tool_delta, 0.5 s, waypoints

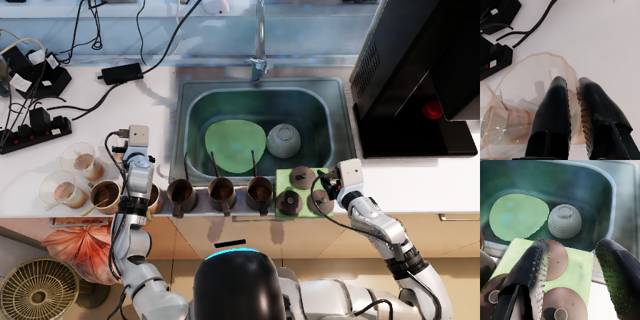R 207 703 308, -23 48 85, 97 1 25, 39. L -336 748 421, -45 48 75, 84 50 19, 8. Camera 862, -3 90 44, 100 3 0

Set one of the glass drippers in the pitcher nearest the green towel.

R500500500500500500501 L524485485500500500492
